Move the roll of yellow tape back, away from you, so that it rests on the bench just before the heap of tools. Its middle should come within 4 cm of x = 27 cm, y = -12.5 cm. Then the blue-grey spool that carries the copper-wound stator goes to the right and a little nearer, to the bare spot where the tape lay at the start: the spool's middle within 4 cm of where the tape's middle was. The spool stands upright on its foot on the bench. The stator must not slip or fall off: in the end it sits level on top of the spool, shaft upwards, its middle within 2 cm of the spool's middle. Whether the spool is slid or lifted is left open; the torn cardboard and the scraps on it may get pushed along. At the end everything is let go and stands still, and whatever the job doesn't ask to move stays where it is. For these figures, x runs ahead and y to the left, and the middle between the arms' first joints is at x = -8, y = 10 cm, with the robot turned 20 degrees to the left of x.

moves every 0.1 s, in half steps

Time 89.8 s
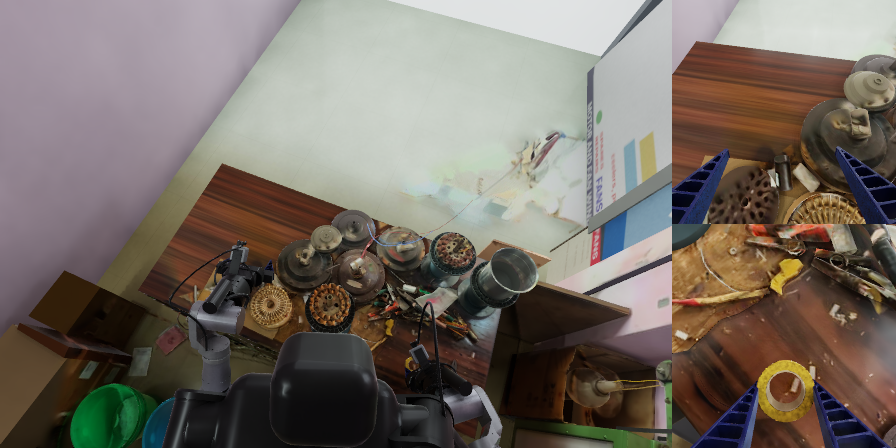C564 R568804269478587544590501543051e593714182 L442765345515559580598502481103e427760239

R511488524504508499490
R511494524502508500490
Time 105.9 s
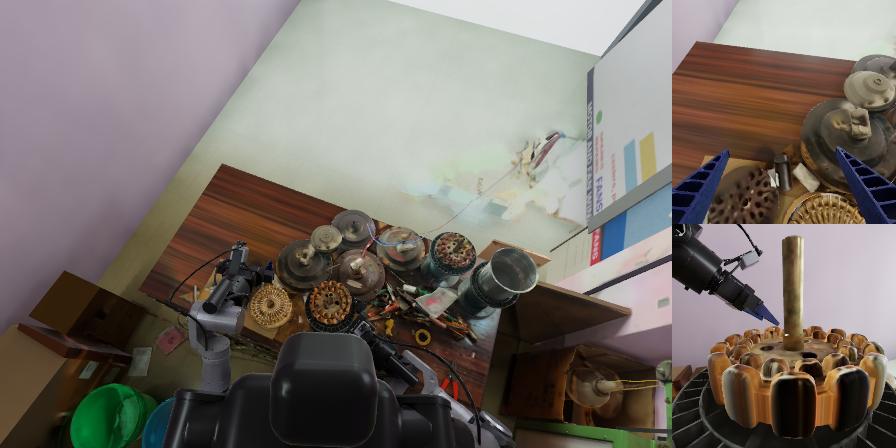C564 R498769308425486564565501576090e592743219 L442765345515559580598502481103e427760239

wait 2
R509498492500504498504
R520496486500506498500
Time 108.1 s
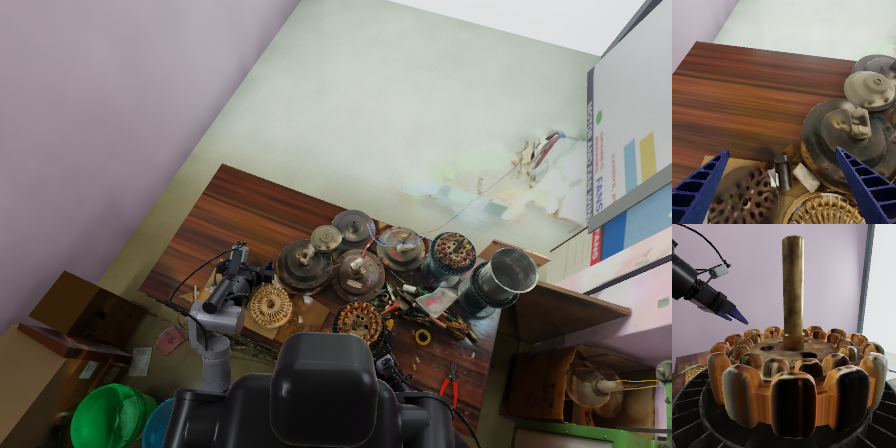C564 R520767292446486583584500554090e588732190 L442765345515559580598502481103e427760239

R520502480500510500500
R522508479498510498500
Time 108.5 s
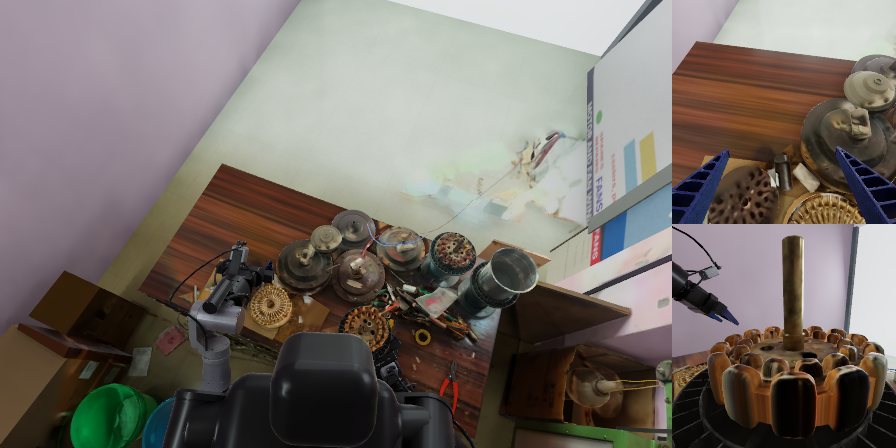C564 R525767289452486587587500548090e586729185 L442765345515559580598502481103e427760239

R522506479496508501500
R523506481498510498500
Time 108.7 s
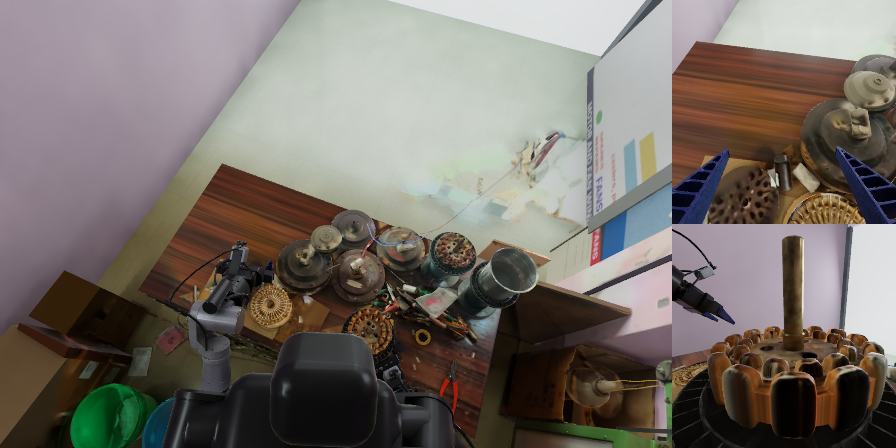C564 R527767288455486588589500546090e585728183 L442765345515559580598502481103e427760239

R522504479498510500500
R521502481498508500500
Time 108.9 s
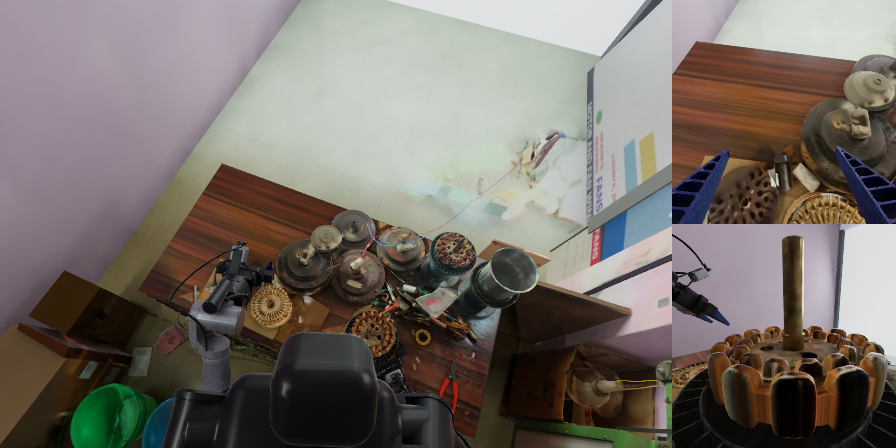C564 R530766286458486590591500542090e584726181 L442765345515559580598502481103e427760239

R522508479498508498500
R524506479498510500500
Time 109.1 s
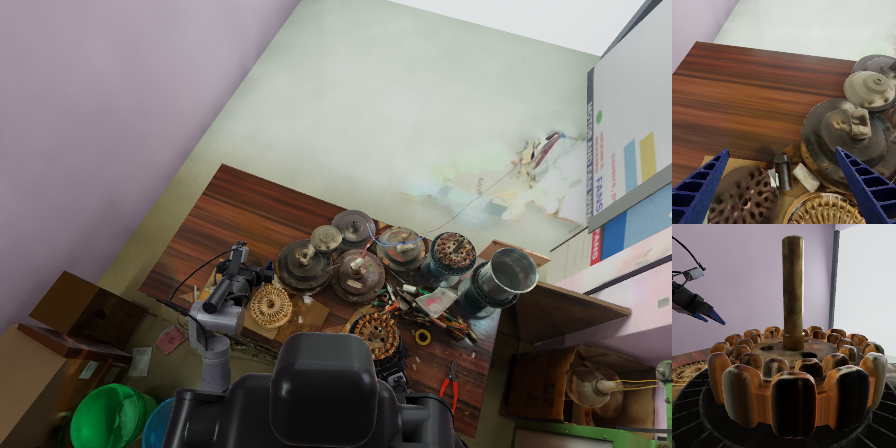C564 R532766285461486591592500540090e583725180 L442765345515559580598502481103e427760239

R524508479498510500500
R523508481498508498500
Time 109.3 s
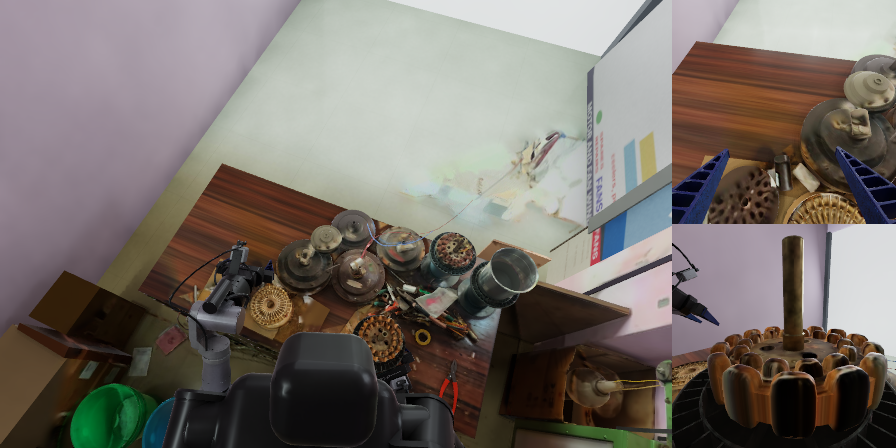C564 R535767283464486592593500536090e582724178 L442765345515559580598502481103e427760239

R523506481498508498500
R525506481498508500500
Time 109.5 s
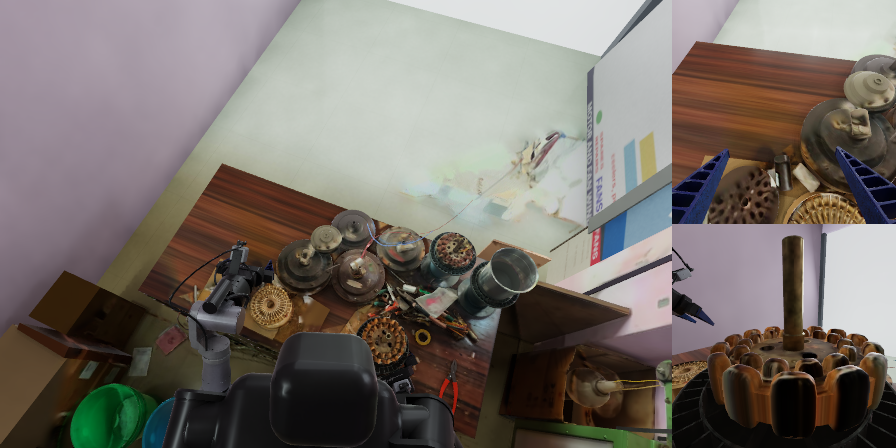C564 R537766282467485593594500533090e581723177 L442765345515559580598502481103e427760239

R524508479498510500500
R523508481496508499500
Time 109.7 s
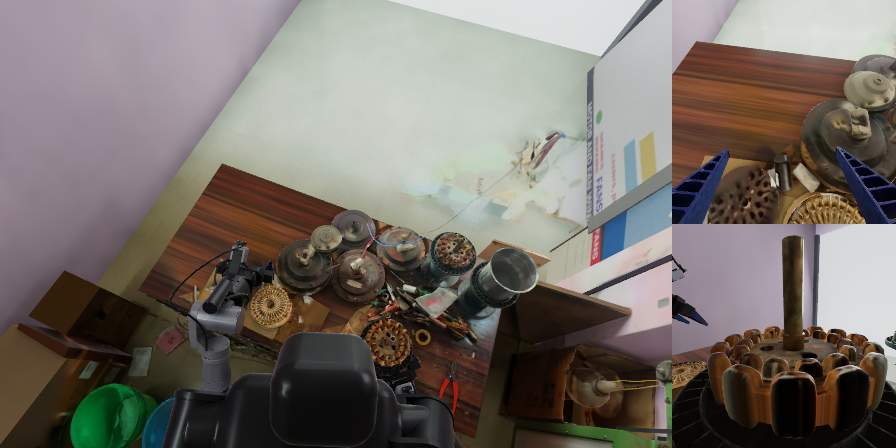C564 R540767280470485594595500530090e580722176 L442765345515559580598502481103e427760239

R521508481496508499500
R523504481498508500500
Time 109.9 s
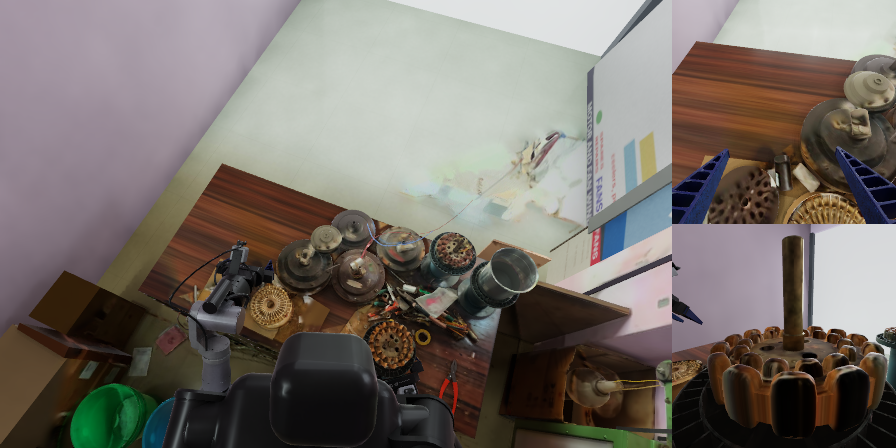C564 R542767279473486595596500527090e579721174 L442765345515559580598502481103e427760239

R525504481500510500500
R523508481498508498500
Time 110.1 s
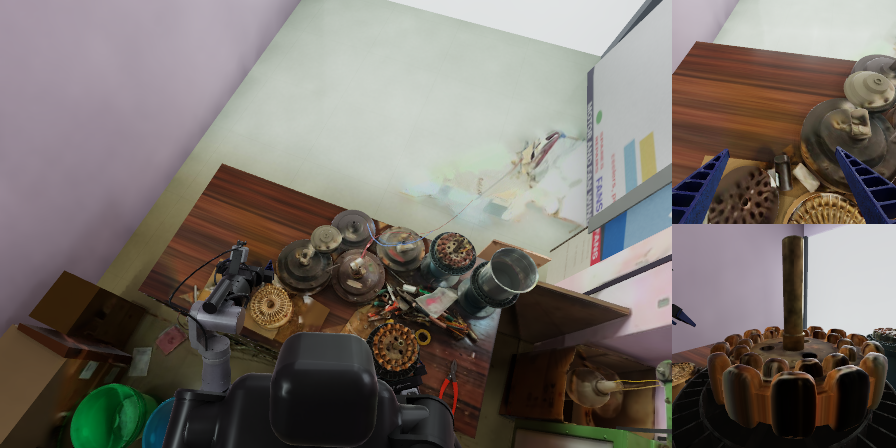C564 R545767278477485596597500524090e578720173 L442765345515559580598502481103e427760239

R523508481496508499500
R525506483498508498500
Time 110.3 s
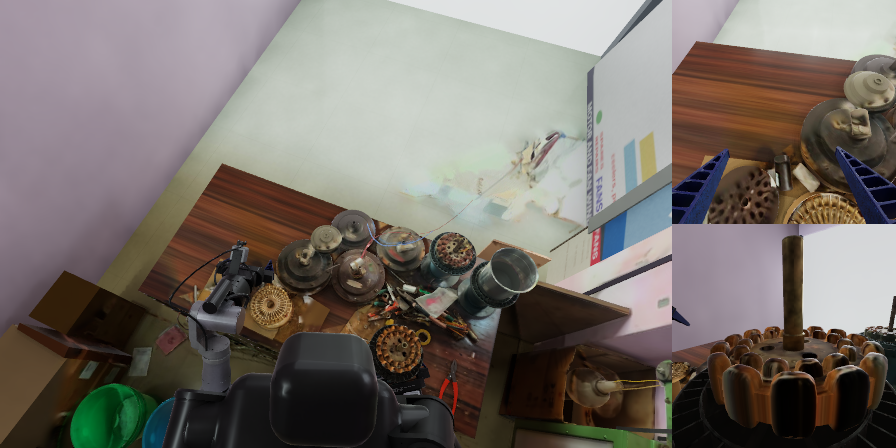C564 R548767277480486597598500521090e577719173 L442765345515559580598502481103e427760239

R525506483498510500500
R523508483498508500500
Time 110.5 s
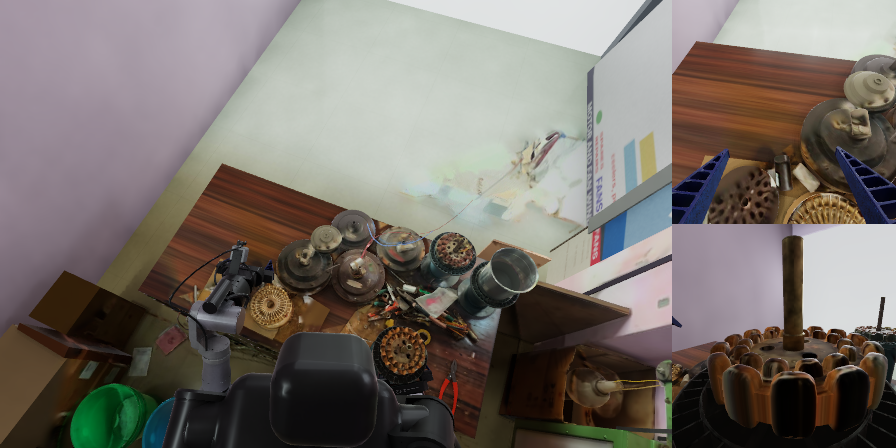C564 R550766276483485597599501517090e576718172 L442765345515559580598502481103e427760239

R523508481498508498500
R525506483498508498500
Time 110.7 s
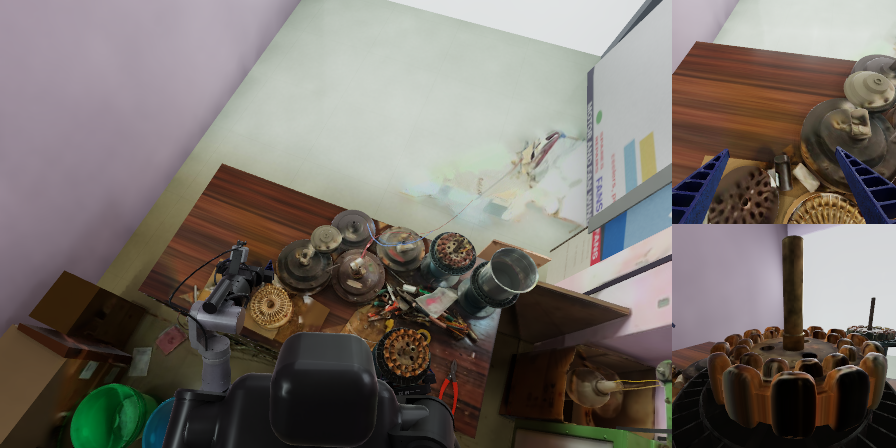C564 R552767275485485598599500515090e576718171 L442765345515559580598502481103e427760239

R525506483496508499500
R523508483496508501500
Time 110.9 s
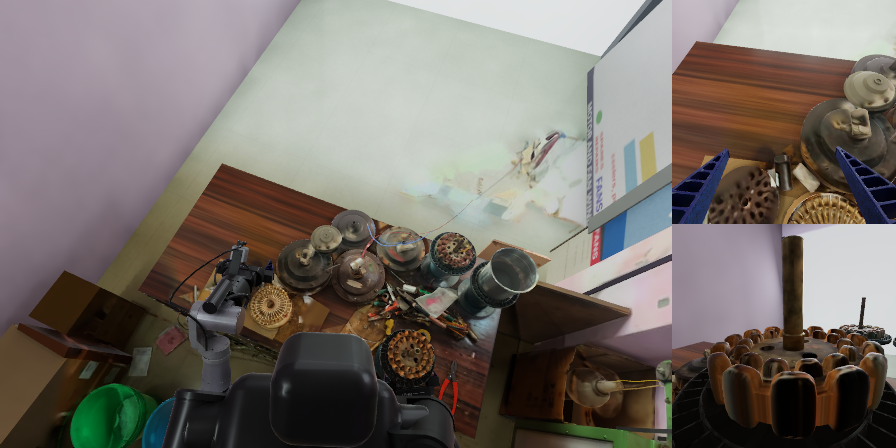C564 R556767273489486598599500511090e575717170 L442765345515559580598502481103e427760239

R523506483498508500500
R525506483498508500500
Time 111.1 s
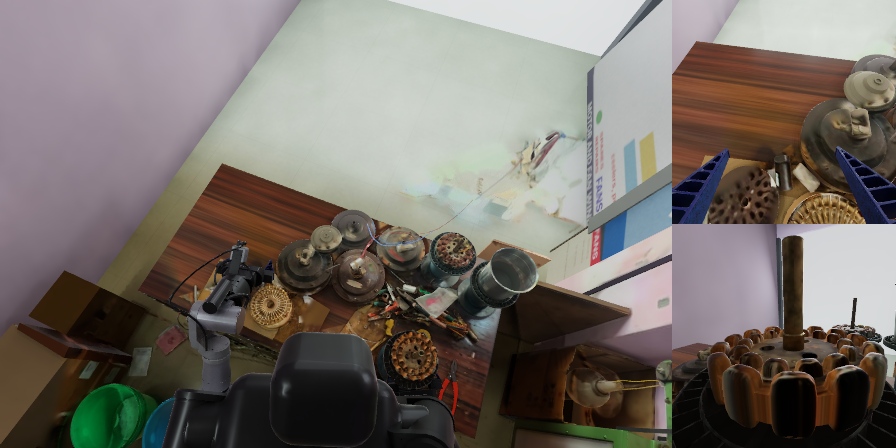C564 R558767272492485599600501508090e574716170 L442765345515559580598502481103e427760239

R527508482498508498500
R523508483498508498500
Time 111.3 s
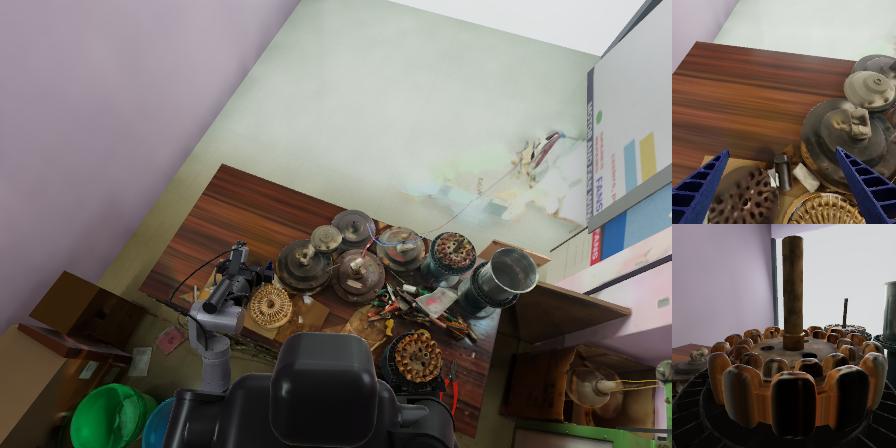C564 R561767271495485599600500505090e573716169 L442765345515559580598502481103e427760239

R514508489
R508514490496502501500
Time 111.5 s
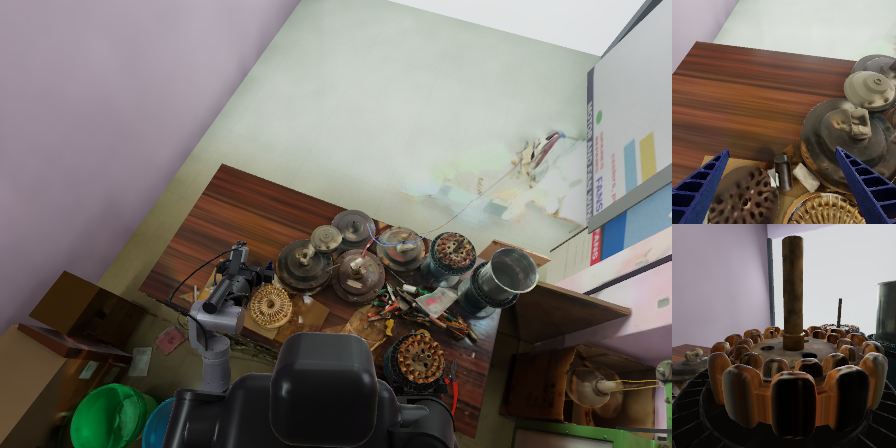C564 R562767271497485599600500503090e573716169 L442765345515559580598502481103e427760239

R510518490496504501500
R512520489
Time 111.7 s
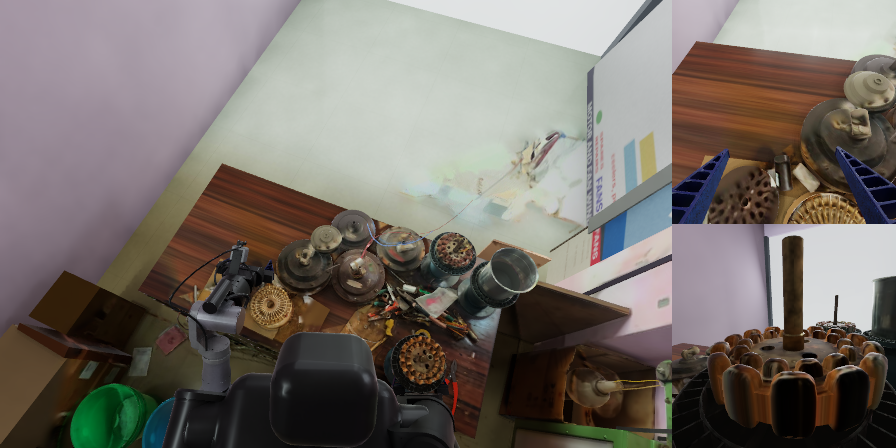C564 R564768270499486599600501501090e572717169 L442765345515559580598502481103e427760239

R511516492498502498500
R509516492498502498500
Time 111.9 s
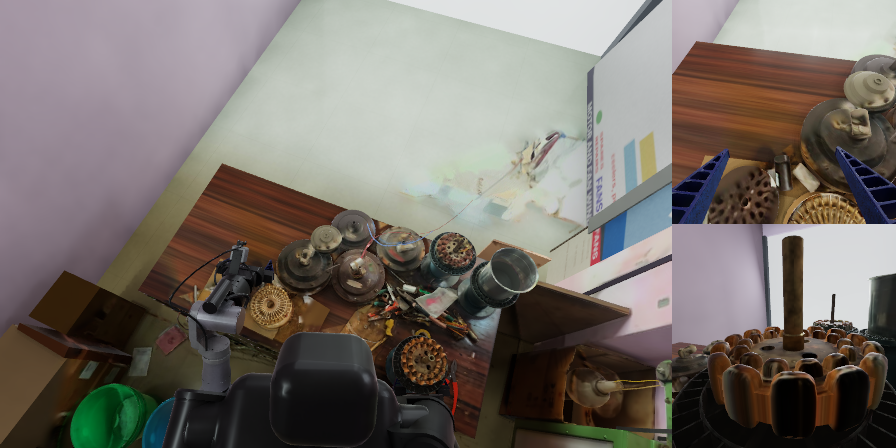C564 R565770270500486599600500500090e572717169 L442765345515559580598502481103e427760239

R509514492498502500500
R505512493
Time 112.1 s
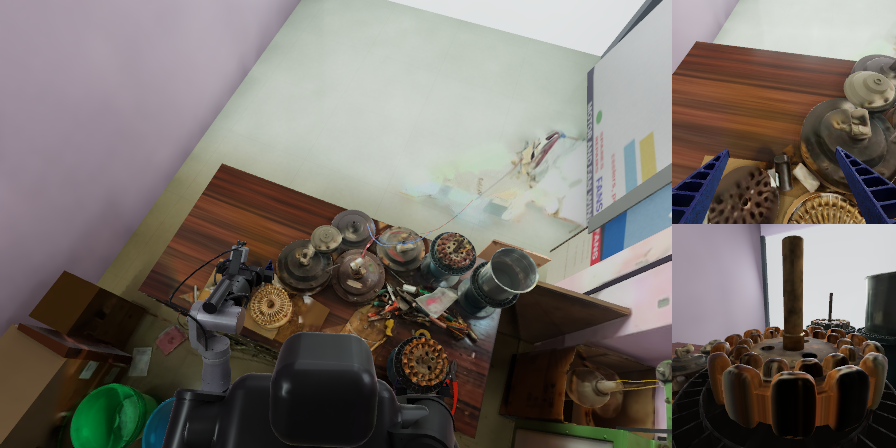C564 R566770269501486599600501499090e572718170 L442765345515559580598502481103e427760239

R501512494
R499514494
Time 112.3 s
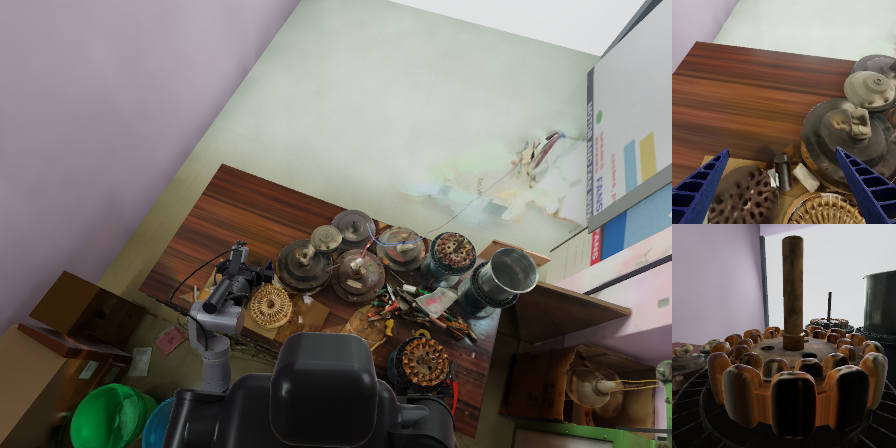C564 R566771269501486599600501499090e572718170 L442765345515559580598502481103e427760239

R497516495
R497516495
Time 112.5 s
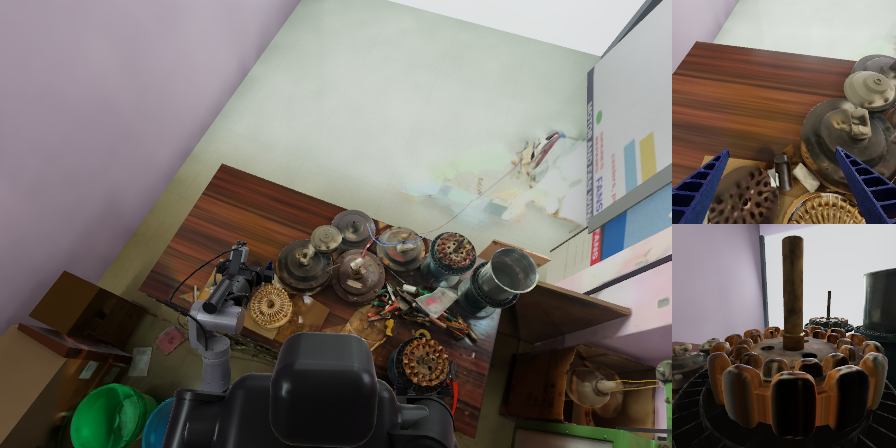C564 R566772269501486599600501499090e572719170 L442765345515559580598502481103e427760239

R495514495
R495514495
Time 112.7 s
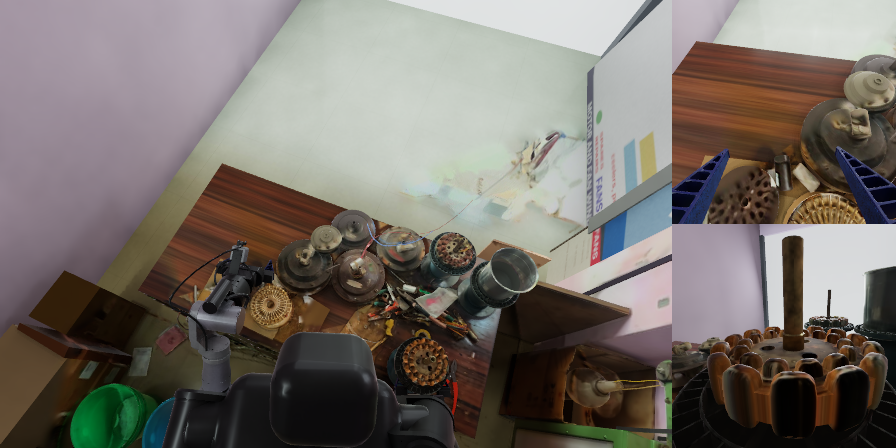C564 R566773269501486599600501499090e572720170 L442765345515559580598502481103e427760239

R495512495
R497512495
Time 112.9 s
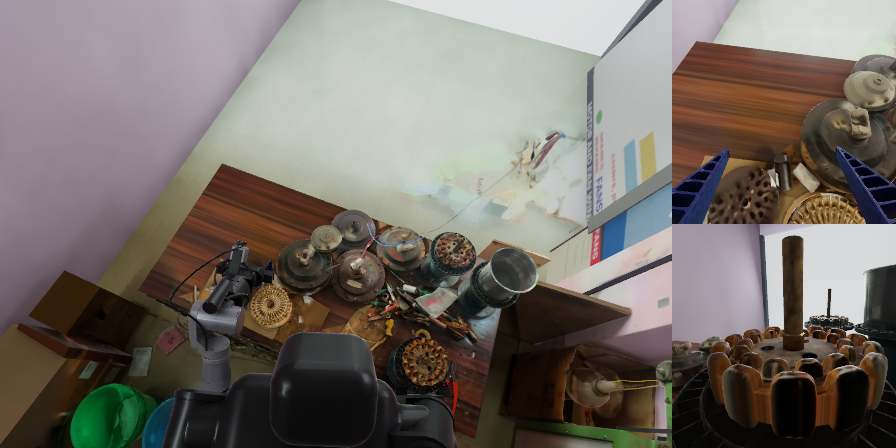C564 R566773269501486599600501499090e572720171 L442765345515559580598502481103e427760239

R494510493
R494512493
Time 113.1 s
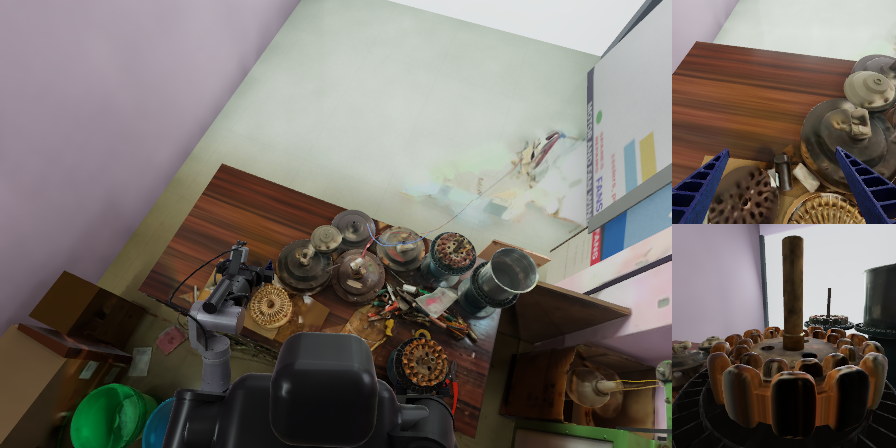C564 R566774269501486599600501499090e572721171 L442765345515559580598502481103e427760239

R495512495
R497512495
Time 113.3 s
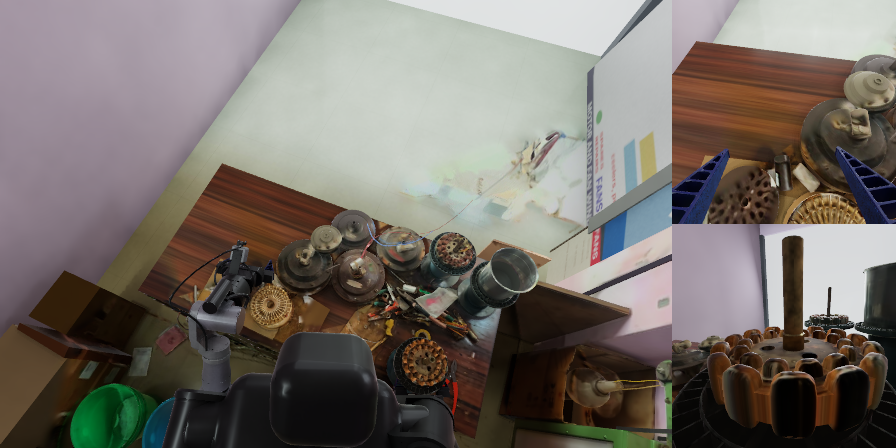C564 R566775269501486599600501499090e572721171 L442765345515559580598502481103e427760239

R495510495
R495510495
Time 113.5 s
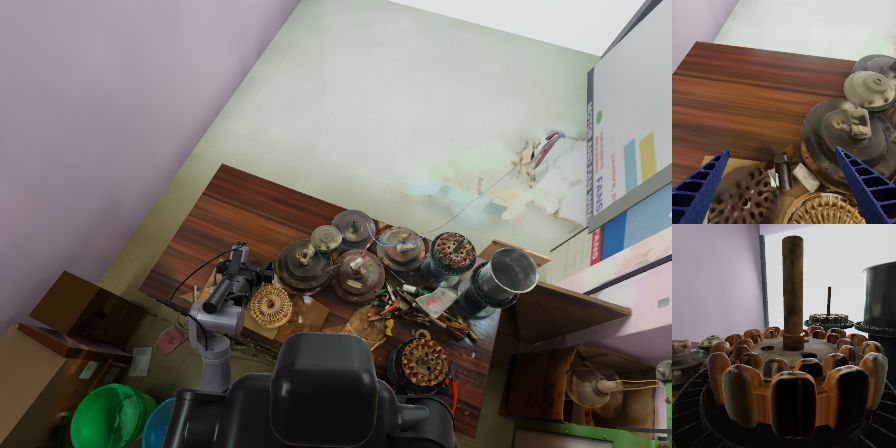C564 R566775269501486599600501499090e571722171 L442765345515559580598502481103e427760239

R495510495
R496512493
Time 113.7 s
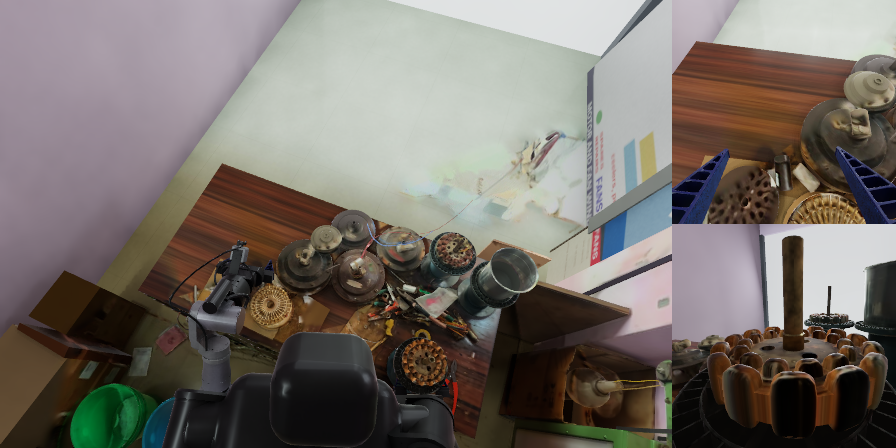C564 R566775269501486599600501499090e571722171 L442765345515559580598502481103e427760239

R496512493
R495512495
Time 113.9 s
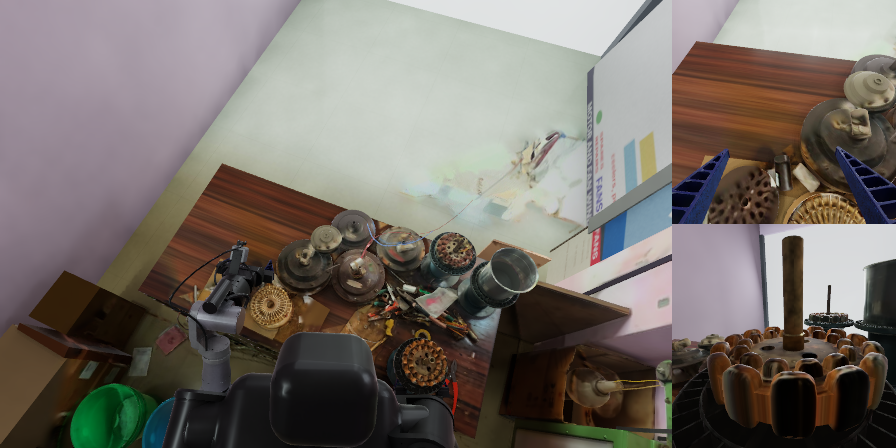C564 R567776269501486599600501499090e571722172 L442765345515559580598502481103e427760239

R495508495
R495508495
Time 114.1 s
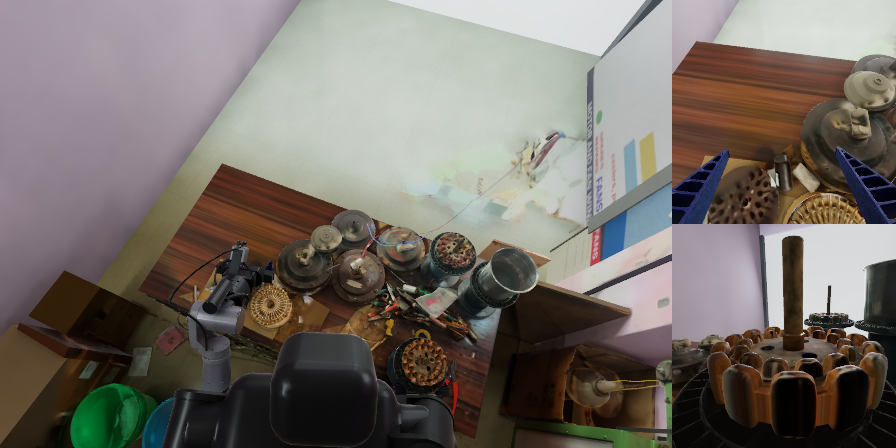C564 R566776269501486599600501499090e571723172 L442765345515559580598502481103e427760239

R494508493
R494508493
R497508495
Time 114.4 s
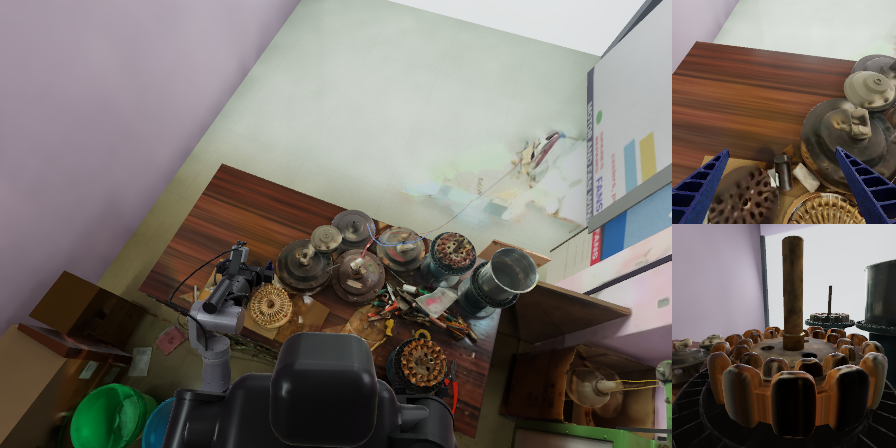C564 R566776269500486599600501500090e571723172 L442765345515559580598502481103e427760239

R499506496
R499506496
R499506496
R500506498
R500504498
R500504498
R500504498
R500504498
R500504500
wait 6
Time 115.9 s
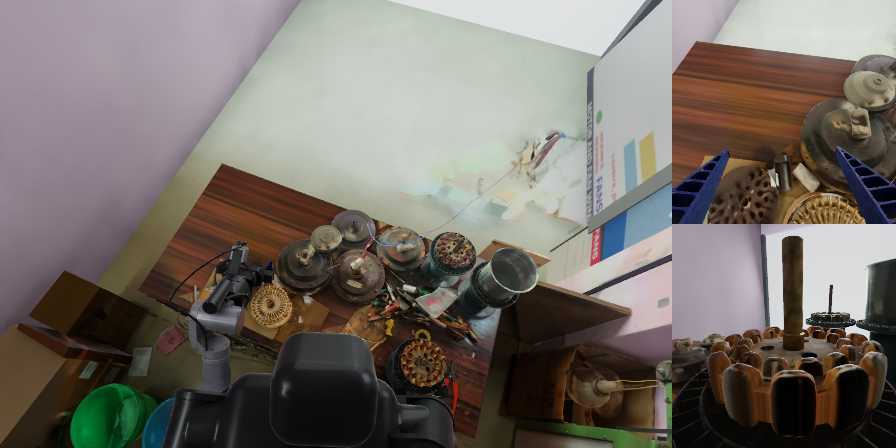C564 R566776269500486599600501500090e571722172 L442765345515559580598502481103e427760239

R500510498500502500514
R499518496500502500514
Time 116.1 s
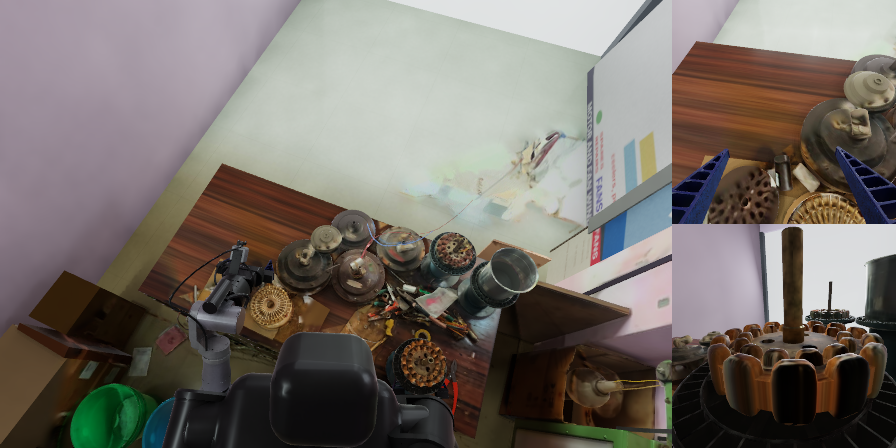C564 R566778268501487599600501499097e571723172 L442765345515559580598502481103e427760239

R500512488502500500510
R500506480
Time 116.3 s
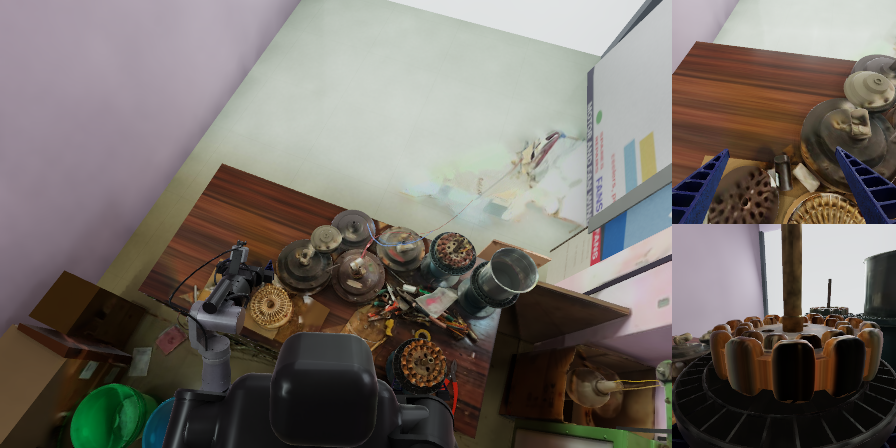C564 R566780266501487599600501499103e570724172 L442765345515559580598502481103e427760239

R500504480
R500498480500500498500
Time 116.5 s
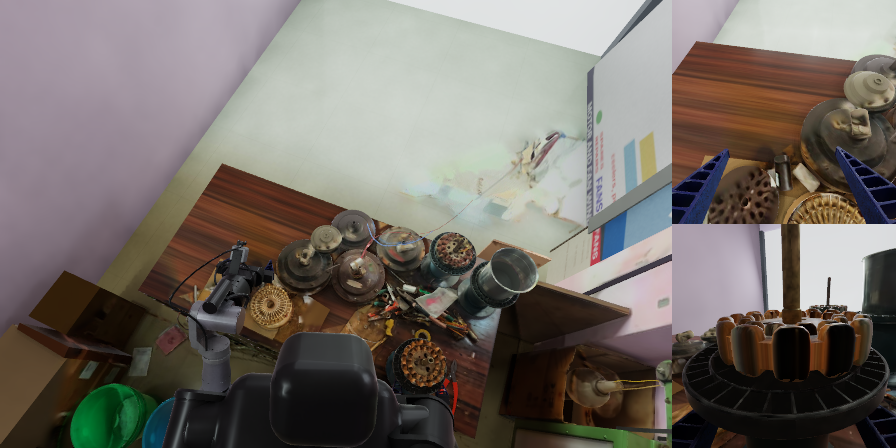C564 R566781264501488599600501499103e570724172 L442765345515559580598502481103e427760239

R499494476
R500494471
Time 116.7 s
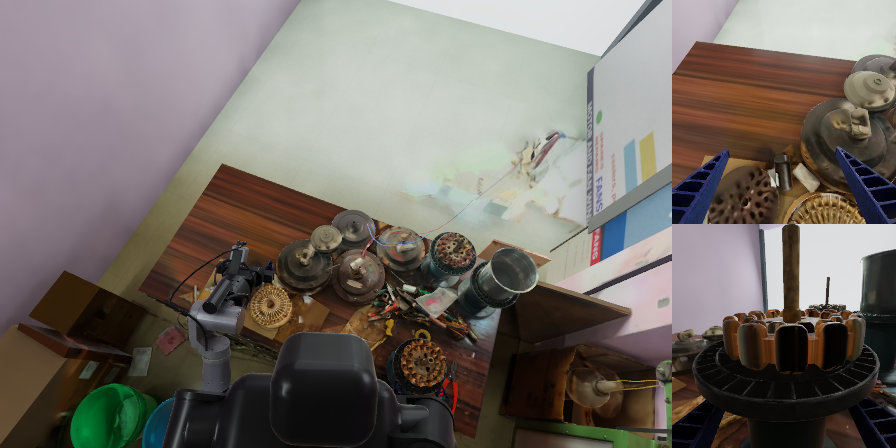C564 R566781261501488599600500499103e570723171 L442765345515559580598502481103e427760239

R501496477
R500496478
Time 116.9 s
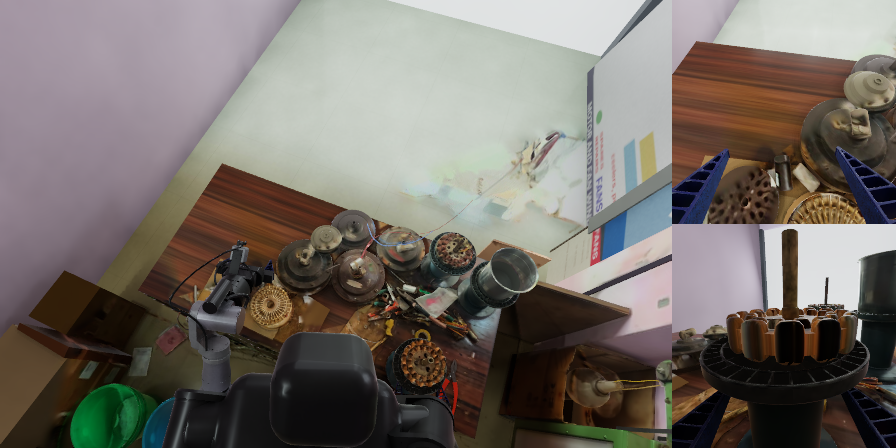C564 R566781259501488599600500499103e569722171 L442765345515559580598502481103e427760239

R499494476500500500500e485490489
R501494473e483488489
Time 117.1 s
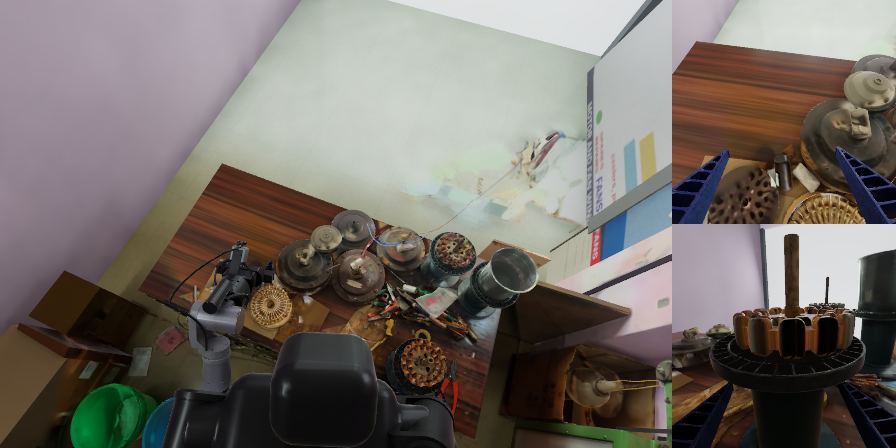C564 R565781256501489599600501499103e568721170 L442765345515559580598502481103e427760239

R505494476
R502494481
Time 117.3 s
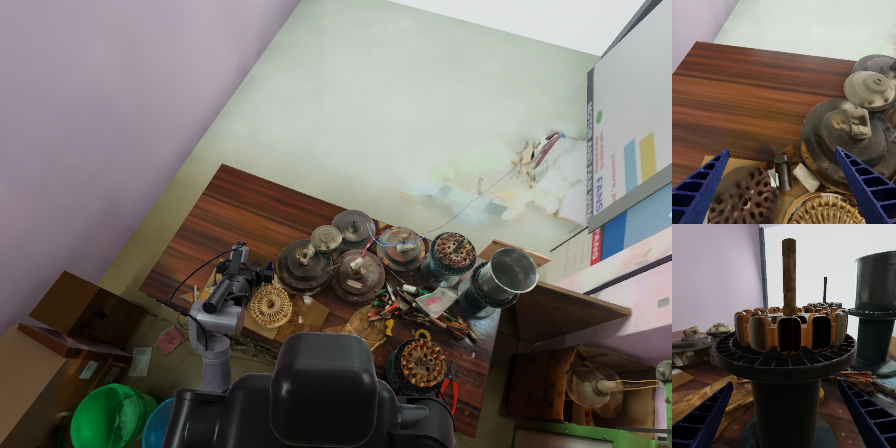C564 R566781254501489599600501499103e567720169 L442765345515559580598502481103e427760239

R500496482
R500496482500500500500
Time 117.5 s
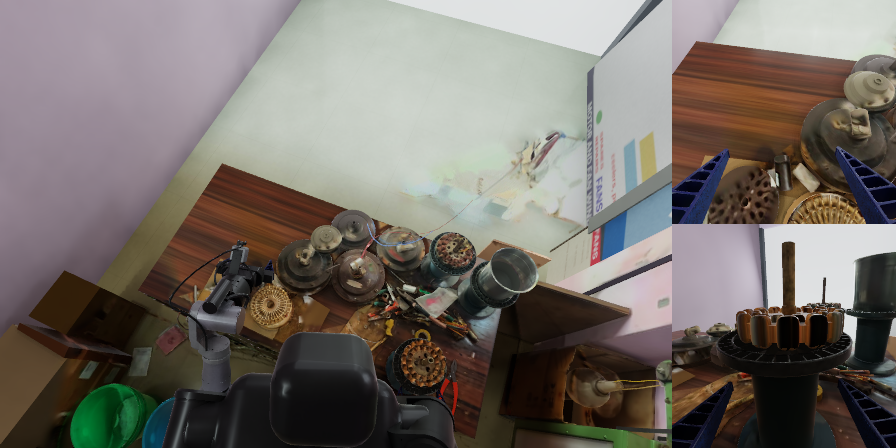C564 R566781252501490599600501499103e567720169 L442765345515559580598502481103e427760239

R501496484
R499494486
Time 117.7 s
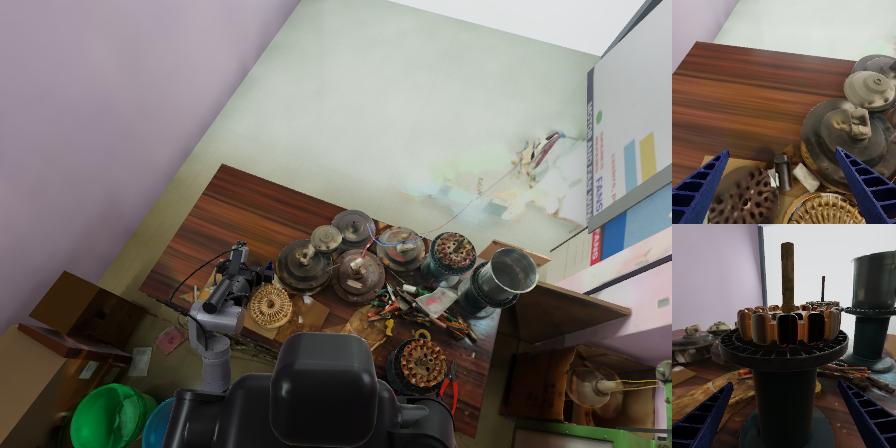C564 R566781250502490600600501499103e567719168 L442765345515559580598502481103e427760239

R500494488e484496493
R500494492e482498493
